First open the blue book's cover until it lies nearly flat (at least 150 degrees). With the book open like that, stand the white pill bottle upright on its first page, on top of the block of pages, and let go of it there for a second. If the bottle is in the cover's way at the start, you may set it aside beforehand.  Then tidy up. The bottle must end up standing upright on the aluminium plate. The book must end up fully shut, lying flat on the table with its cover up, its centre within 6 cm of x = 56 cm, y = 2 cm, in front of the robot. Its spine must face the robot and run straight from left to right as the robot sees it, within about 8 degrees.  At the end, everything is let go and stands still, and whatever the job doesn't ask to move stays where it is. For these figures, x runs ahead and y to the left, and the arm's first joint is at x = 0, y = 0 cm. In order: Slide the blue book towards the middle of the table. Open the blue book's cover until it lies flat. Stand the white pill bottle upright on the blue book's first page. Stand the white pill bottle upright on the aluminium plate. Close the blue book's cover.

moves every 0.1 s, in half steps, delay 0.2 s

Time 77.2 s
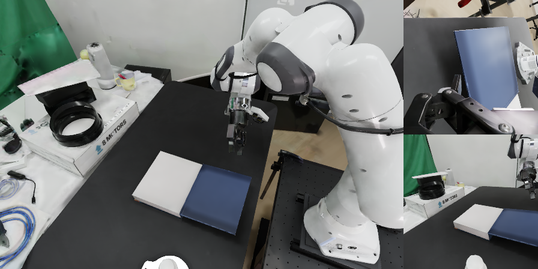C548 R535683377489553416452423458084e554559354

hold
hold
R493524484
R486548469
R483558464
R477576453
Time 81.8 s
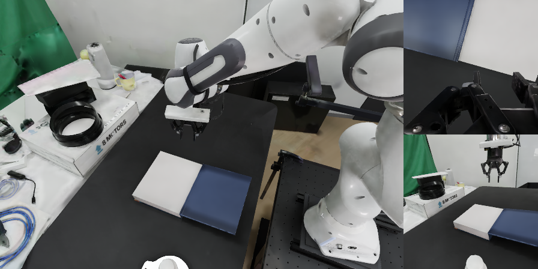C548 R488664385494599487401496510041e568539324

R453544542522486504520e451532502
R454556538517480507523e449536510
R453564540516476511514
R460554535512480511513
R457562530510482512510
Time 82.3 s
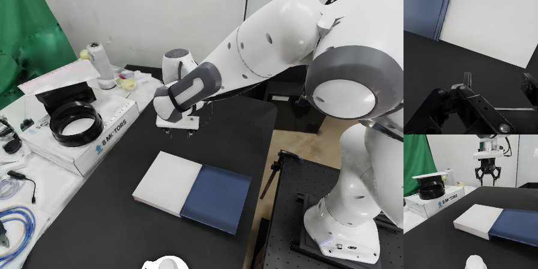C548 R480672393495600500400495503067e557545323

R448570526507482516508
R453558521506484513509
R453566521506488513500
R453572521507492516500
R453576519505494515500
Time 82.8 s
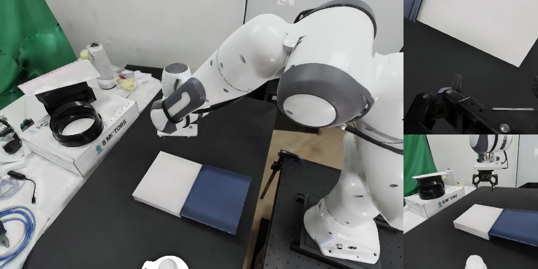C548 R474683398490599505401490492083e549552327

R458580516506496513500
R464574515504496511500
R469568514504496509500
R473560513503498507500
R477554512503498507500
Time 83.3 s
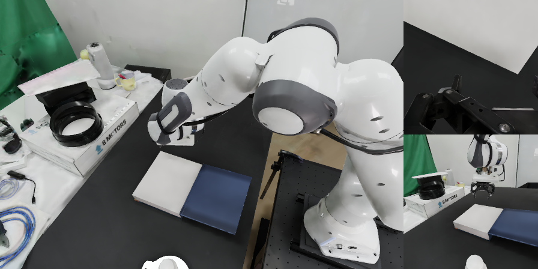C548 R468697400484599507402485490083e542560331

R480548508503498507500
R482544507503498507500
R485544505503498507500
R487544506503498507500
R480536510503498507500
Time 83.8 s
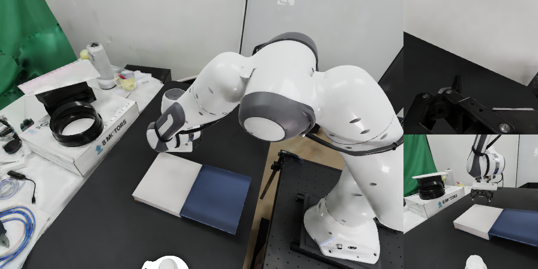C548 R466707401484598507402485489083e537567333

R475534511501498506500
R475536511
R476536509
R478532508
R476520507
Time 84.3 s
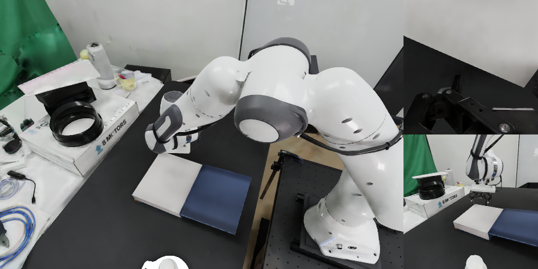C548 R463710402482598507402483489083e536571335

R474508507
R472502507
R478498506
R485500505
R491502504
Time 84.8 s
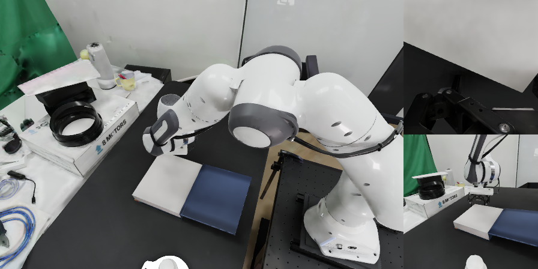C548 R460713403482598508402483488083e534575336

R495502503
R495502503
R496502501
R496502501
hold
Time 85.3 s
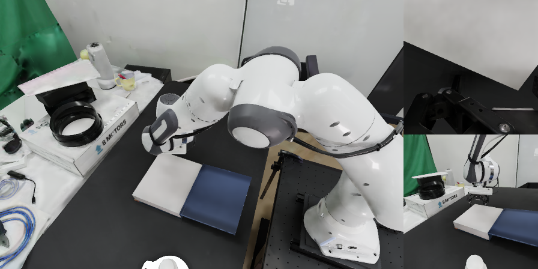C548 R459713404482598508402483488083e533576336

hold
hold
hold
hold
R496450501
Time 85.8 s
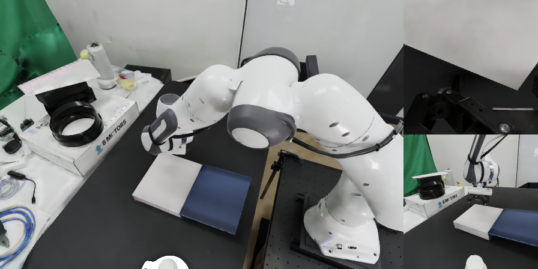C548 R459713404481598507402482489083e534575336

R493402503
R522376492491490502500
R556364472481480504500
R592392457474472507500
R618426448468468508500
R611454445470472508500
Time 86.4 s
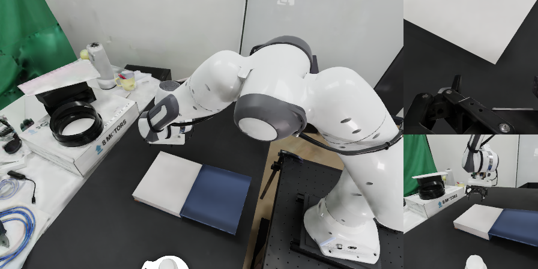C548 R457700406478597504404478485083e538569337

R607468442472472509500
R604472439471472511500
R589474440474474509500
R591470441471474511500
R596466439471472511500
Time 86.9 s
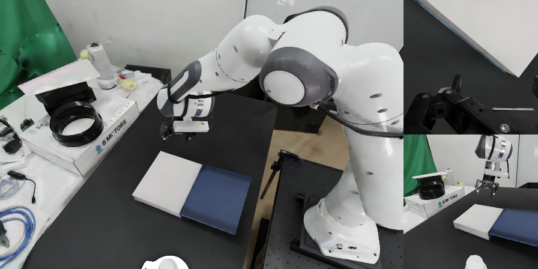C548 R475694401473595482409469472083e550557344

R587468444473476511500
R591466445473474511500
R595466441471474513500
R585468443475476511500
R591468445473476511500
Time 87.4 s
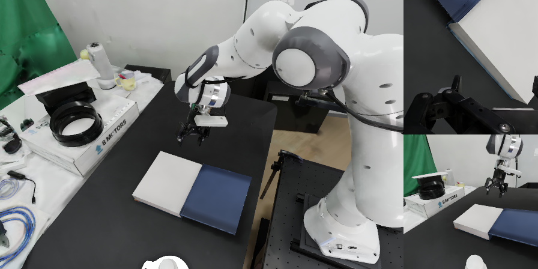C548 R489692396472588462417458463083e557553349

R593468441473472511500
R586470446476474509500
R596470448476472507500
R604470447474470507500
R598474450477472504500
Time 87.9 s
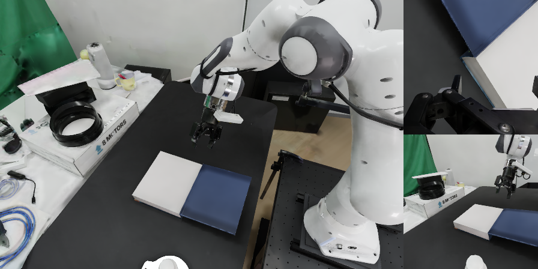C548 R502689390472578444428444459083e563552354

R603476451475472505500
R608478450475468505500
R599484454477472504500
R600500450475470503500
R601514445473468503500
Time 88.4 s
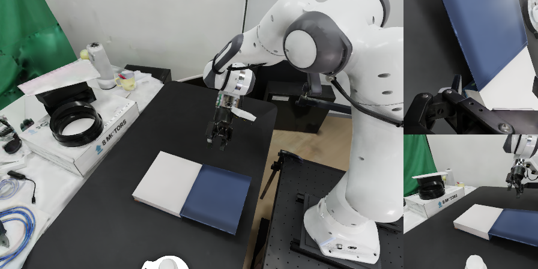C548 R517685384477566429440433457083e566552358

R590518448475472501500
R567538452482478498500e496528532
R545548458488484498500
R531550459491486496500
R525538468495488495500
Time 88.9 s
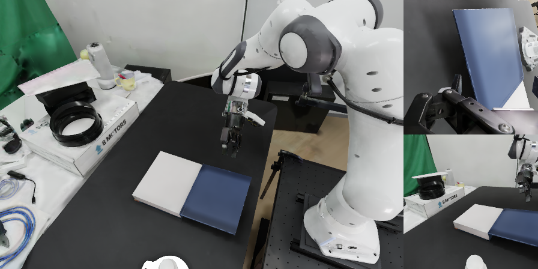C548 R529688377483556419450424459083e567556363

R519534475497490495500
R516528481499492494500
R516526483499494494500
R513524484499494496500
R513522484499496496500
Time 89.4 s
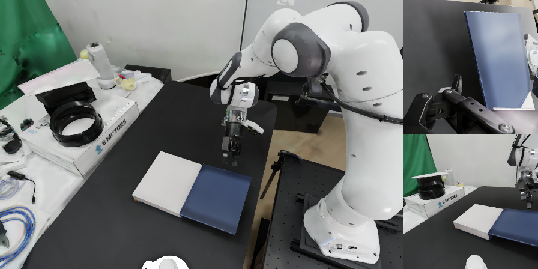C548 R530695373486553416451423459083e564561366

R511522484
R511522486
R509520485
R507516485
R507510487
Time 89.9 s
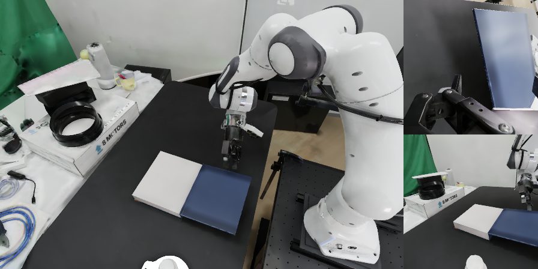C548 R530699371487553416452423458083e563563367

R506506489
R506502491
R508502491
R507502493
R507502493
R507500493
R505500495
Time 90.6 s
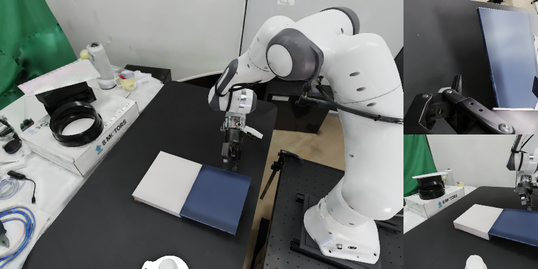C548 R530701370488553416451423458083e563564367

R505498495
R505498497
R505496497
R504496499
R504496499
R502496500
R502496500
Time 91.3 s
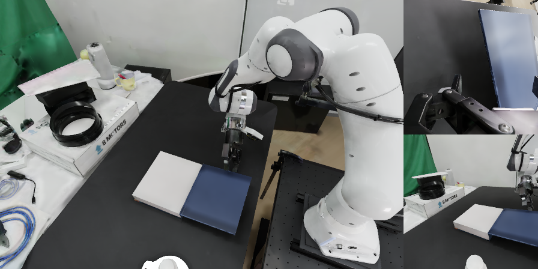C548 R531701370488553416451423459083e563564367

R502496500
R502496500
R502496500
R502496500
R500494500
R500494500
R500496500
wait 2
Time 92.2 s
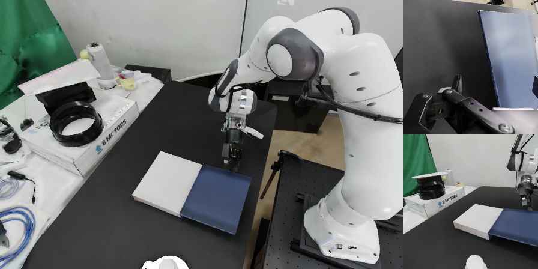C548 R531701370489553416451424458083e563564367

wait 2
R493500482
R486502467
R479502453
R474502446
R471502443
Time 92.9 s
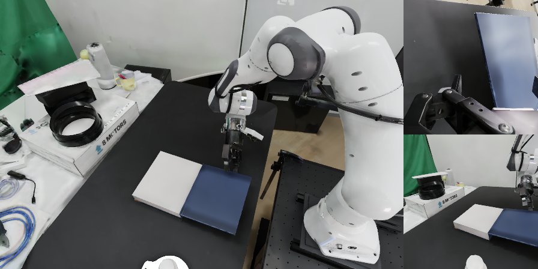C548 R531701366490553416451423458083e563563366

R467502442
R472502458
R478500475
R482482490502506500500
R482466500502508500500
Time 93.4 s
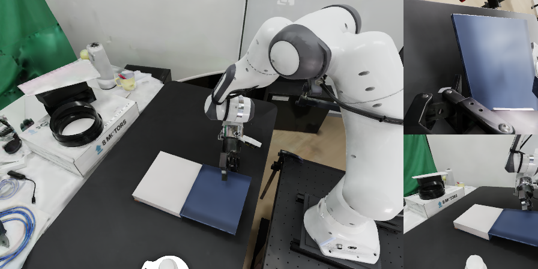C548 R528701358491553415451424458083e562560364

R479452504501512496500
R477442504500514492500
R477438504496518489500
R475438503494520487500
R475440503493524484500
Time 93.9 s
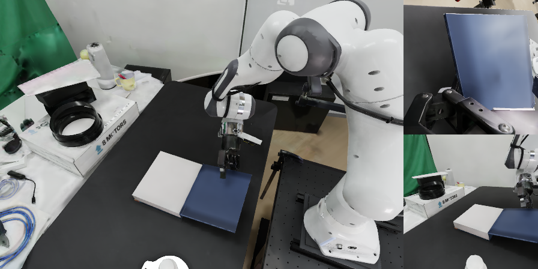C548 R526695358490554417446426459083e564556361

R473444503491526482500
R469446502492528480500
R465446501492530478500
R463446503492532478500
R460444504493532476500
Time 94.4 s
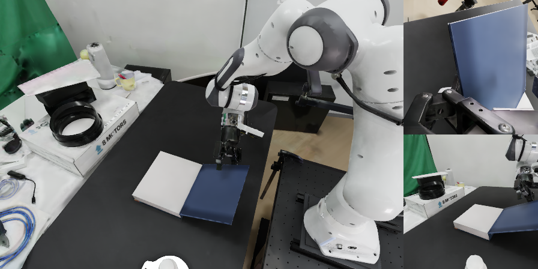C548 R524686361486554417433433468083e568551357

R462444509494532476500
R463446513494532476500
R464448517499534475500
R466448520502536472500
R463450523506538471483
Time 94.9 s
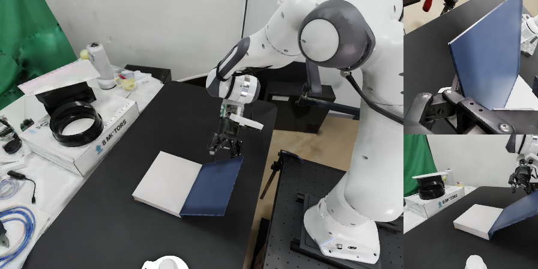C548 R520679364481556420417447483083e571547353

R462454525510538469483
R463458521518538469467
R464460517522536470482
R463464513528532471477
R463466511531528469492
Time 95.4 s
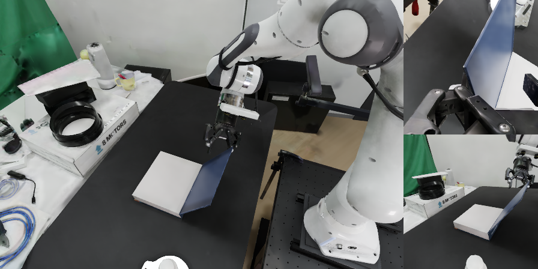C548 R515671370476566429406467501058e576541346

R459470510536522472485
R455472511540518473492
R448476514543512478492
R444478513545508480500
R440484517540504483500
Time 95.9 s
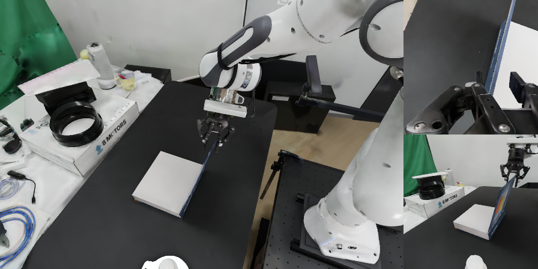C548 R508666374482587453402486512034e582535334

R439488519538502485500
R436496526531502488500
R430500533527500489500
R422506544522500490500
R416514553520500490500
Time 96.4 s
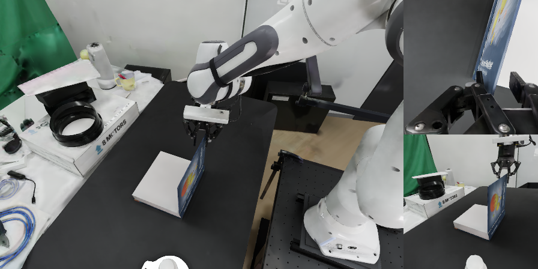C548 R500663377490597476401492511034e583534330

R409532566522498490506
R406546573524496491506
R424546556516496493506
R430558555515490497521
R433566560518484500521
